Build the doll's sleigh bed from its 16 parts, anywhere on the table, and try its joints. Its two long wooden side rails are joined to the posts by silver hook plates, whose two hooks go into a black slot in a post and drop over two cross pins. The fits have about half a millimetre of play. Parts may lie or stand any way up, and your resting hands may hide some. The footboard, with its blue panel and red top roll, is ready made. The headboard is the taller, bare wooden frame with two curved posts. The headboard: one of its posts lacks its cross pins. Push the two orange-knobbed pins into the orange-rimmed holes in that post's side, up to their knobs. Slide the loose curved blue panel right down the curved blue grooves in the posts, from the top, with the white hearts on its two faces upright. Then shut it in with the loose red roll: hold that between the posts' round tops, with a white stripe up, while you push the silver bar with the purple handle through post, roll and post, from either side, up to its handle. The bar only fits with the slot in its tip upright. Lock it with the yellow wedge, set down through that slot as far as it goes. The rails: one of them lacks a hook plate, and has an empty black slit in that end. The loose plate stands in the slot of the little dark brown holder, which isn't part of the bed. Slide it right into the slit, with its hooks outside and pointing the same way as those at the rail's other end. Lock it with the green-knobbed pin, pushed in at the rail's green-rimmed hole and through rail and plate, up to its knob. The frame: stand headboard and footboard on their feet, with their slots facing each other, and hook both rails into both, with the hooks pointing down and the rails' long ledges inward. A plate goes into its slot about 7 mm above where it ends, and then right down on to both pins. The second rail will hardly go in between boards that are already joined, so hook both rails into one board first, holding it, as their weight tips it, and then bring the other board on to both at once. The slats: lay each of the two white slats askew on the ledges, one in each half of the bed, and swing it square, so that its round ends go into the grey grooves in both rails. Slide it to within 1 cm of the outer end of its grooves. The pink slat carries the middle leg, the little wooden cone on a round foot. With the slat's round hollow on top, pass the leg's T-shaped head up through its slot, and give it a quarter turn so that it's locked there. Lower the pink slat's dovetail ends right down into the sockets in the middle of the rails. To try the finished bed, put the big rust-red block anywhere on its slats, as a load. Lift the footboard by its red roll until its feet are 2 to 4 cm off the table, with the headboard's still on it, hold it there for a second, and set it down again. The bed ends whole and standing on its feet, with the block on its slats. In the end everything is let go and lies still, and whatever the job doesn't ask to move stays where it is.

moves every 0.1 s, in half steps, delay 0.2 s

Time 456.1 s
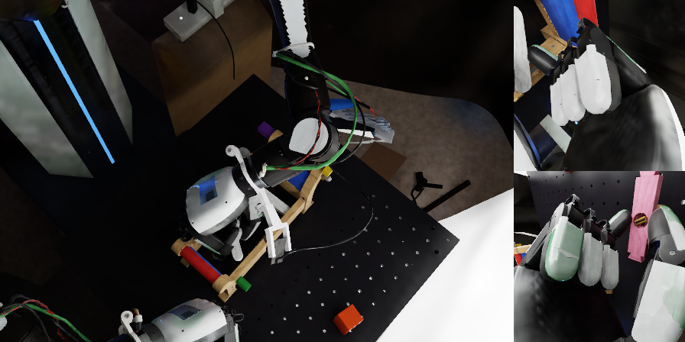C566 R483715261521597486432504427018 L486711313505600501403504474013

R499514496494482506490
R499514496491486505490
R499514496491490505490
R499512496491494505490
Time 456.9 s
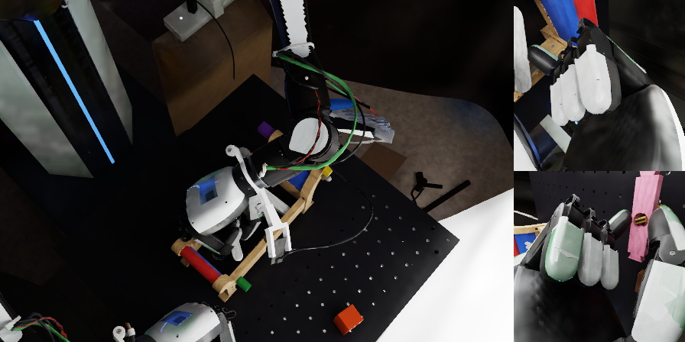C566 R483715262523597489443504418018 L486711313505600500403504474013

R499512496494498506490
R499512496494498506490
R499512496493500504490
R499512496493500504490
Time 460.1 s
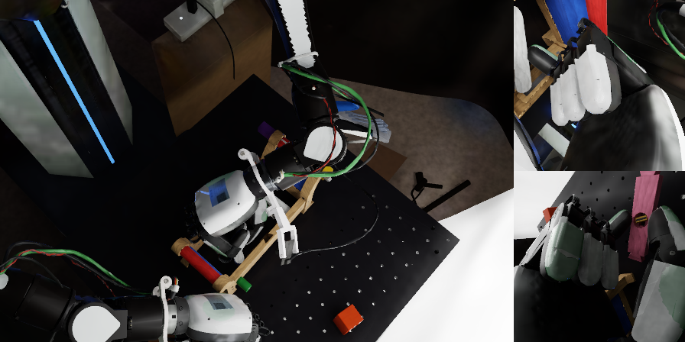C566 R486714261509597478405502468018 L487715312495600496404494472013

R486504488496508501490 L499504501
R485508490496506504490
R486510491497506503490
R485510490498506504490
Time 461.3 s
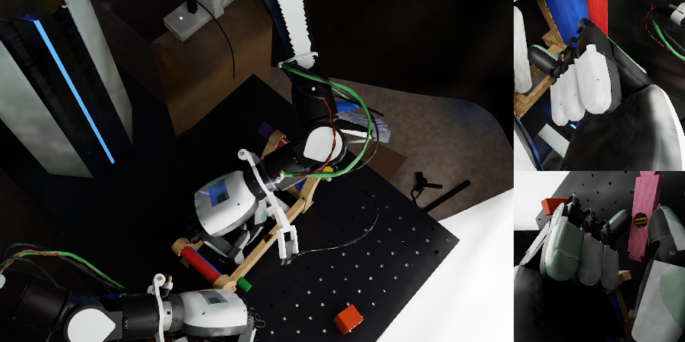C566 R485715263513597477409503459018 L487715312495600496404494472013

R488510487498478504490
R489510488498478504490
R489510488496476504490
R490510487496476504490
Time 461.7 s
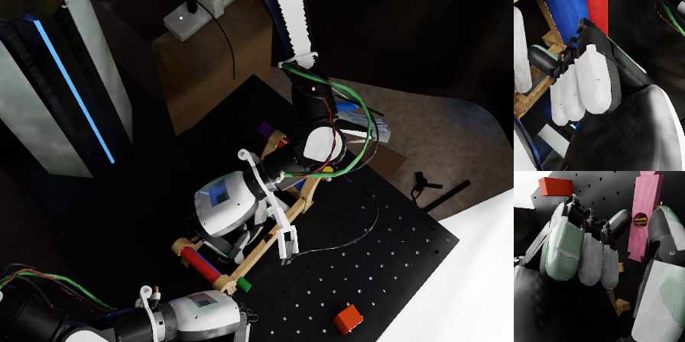C566 R485715263517597481417503444018 L487715312495600496404494472013

R490512487496476504490
R490512487496476504490
R490512487494476506490
R490512487494474506490
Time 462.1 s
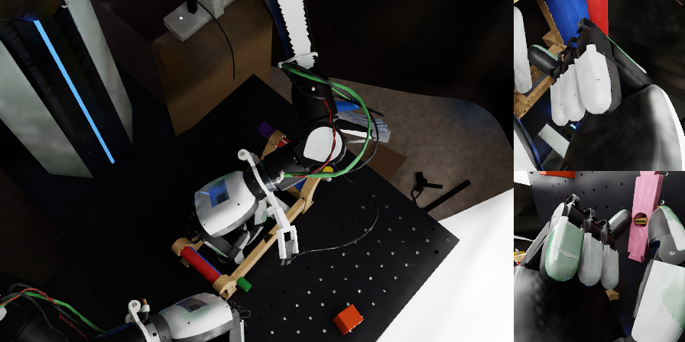C566 R484715263520597484428504431018 L487715312495600496404494472013

R492512488494478506490
R493512487494482506490
R493512487494486506490
R493512487494490506490
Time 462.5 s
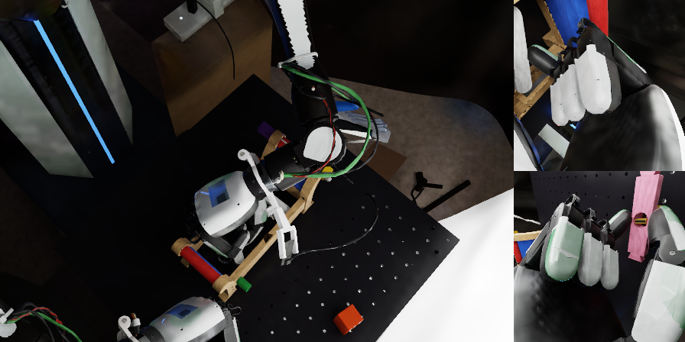C566 R484715263523597488440505420018 L487715312495600496404494472013

R493512487491496505490
R493512487491500505490
R493512487491500505490
R493512487491500505490
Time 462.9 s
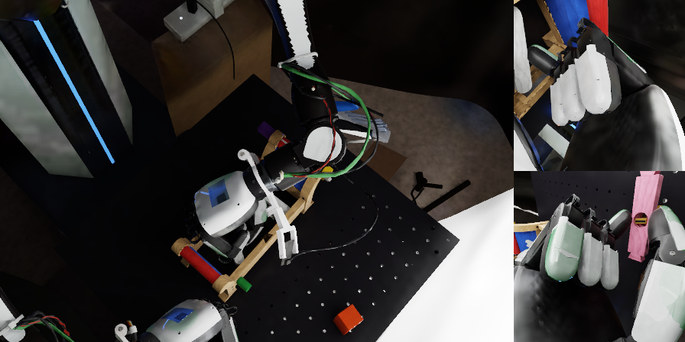C566 R484715263524597490444505417018 L487715312495600496404494472013

R493512487491500505490
R493512487491500505490
R493512487491502505490
R493512487491502505490
R492512486491502505490
R493512484493500504490
R493512484493500504490
R493512487491502505490
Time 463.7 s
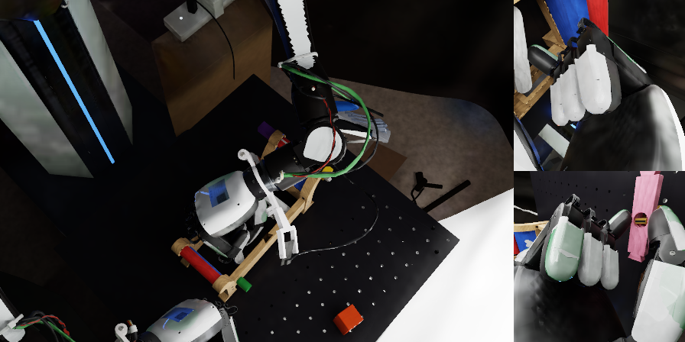C566 R484715263523597490445505417018 L487715312495600496404494472013

R493512487491502505490
R492512486491502505490
R493512484491502505490
R492512486491502505490
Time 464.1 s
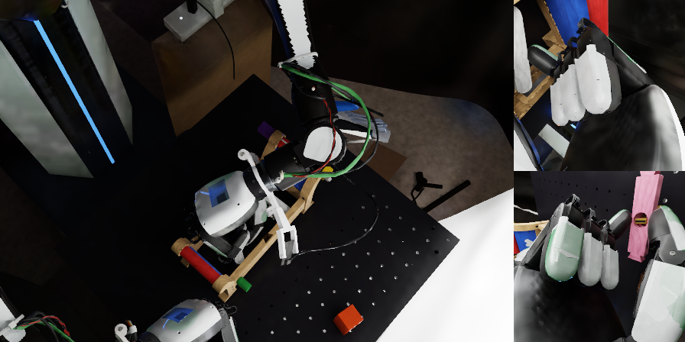C566 R484715263524597490445505417018 L487715312495600496404494472013

R492512486491502505490 L500498500500494497491
R493512484491502505490 L500496500500488492491
R495512486493502507490 L500498503500480492491
R492512486493502507490 L498500504499476493491
R493512487491500505490 L497502503499472496491
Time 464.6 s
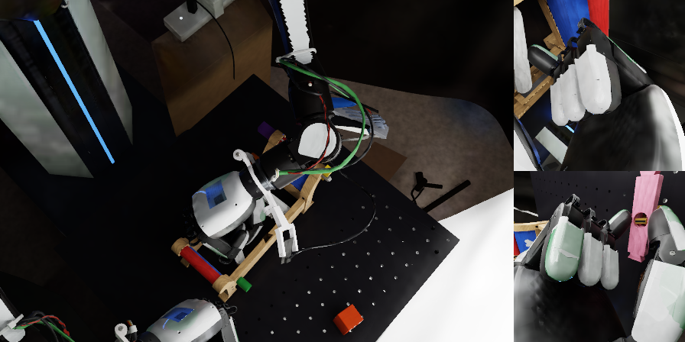C566 R484715263523597490445505417018 L487715312498600496406497467013

R493512487491500505490 L496502501501468499491
R492512486493500504490 L496502501500464500491
R493512487493500504490 L496500501500462500491
R493512487491502505490 L498502504501460499491
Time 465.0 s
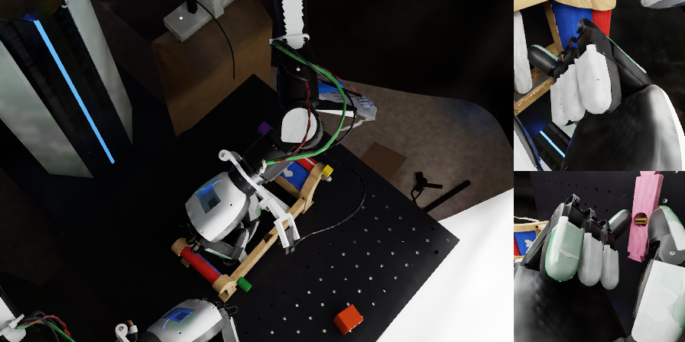C566 R484715263523597490445505417018 L486715311501600496414499449013

R493512487491502505490 L500500503501462499491
R492512486491502505490 L500500503500468500491
R492512486491502505490 L498500504501474501491
R492512486491502505490 L498500504501486501491
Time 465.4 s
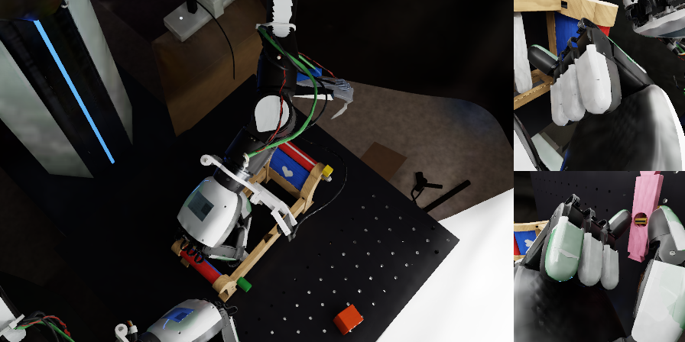C566 R484715263523597490445505417018 L485715311503600497429500429013

R492512486491502505490
R492512486493502504490
R492512486493502504490
R492512486491500505490
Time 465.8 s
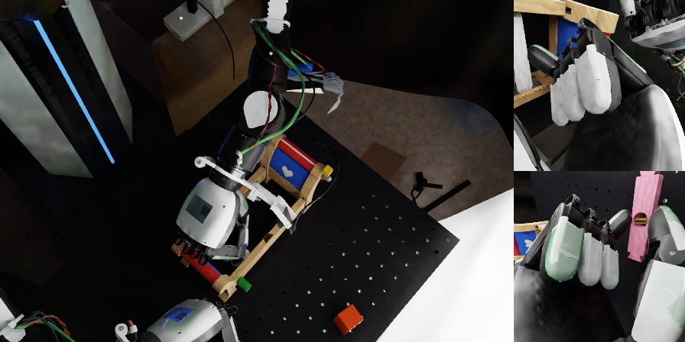C566 R484715263523597490445505417018 L485715311504600497435500424013

R492512486491500505490
R493512487493500507490
R493512487493502507490
R493512487491502505490
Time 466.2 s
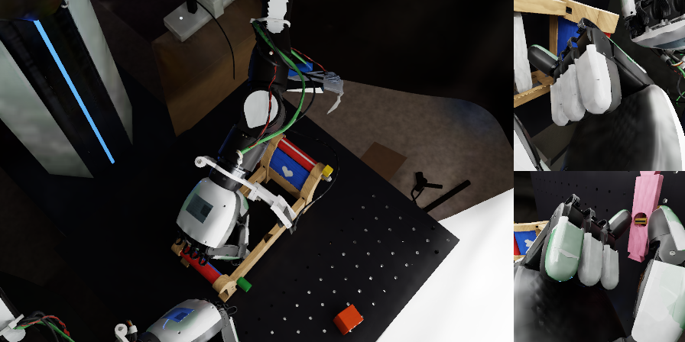C566 R484715263524597490445505417018 L485715311503600497436500424013

R492512486491502505490
R492512486493502504490
R492512486493500504490
R492512486491500505490
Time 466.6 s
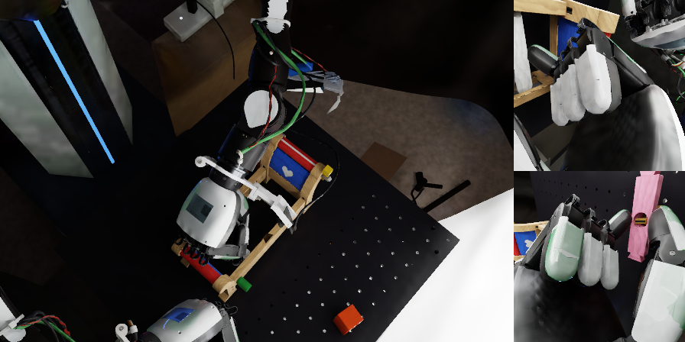C566 R484715263523597490445505417018 L485715311503600498436500423013

R493512487491502505490
R493512487491502505490
R492512486491502505490
R492512486491502505490
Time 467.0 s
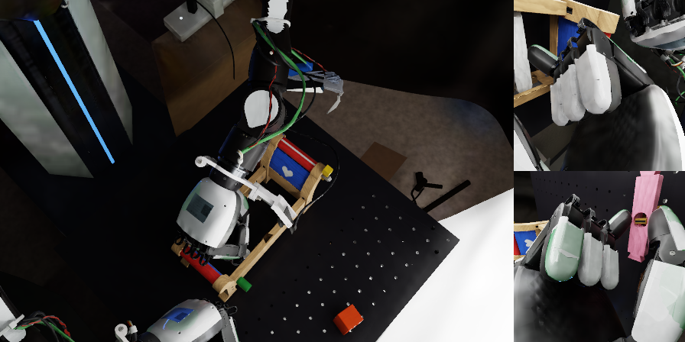C566 R484715263524597490445505417018 L485715311503600498436500423013

R492512486491502505490
R493512487491500505490 L500500500500500500514
R492512486493500507490
R492512486494502506490
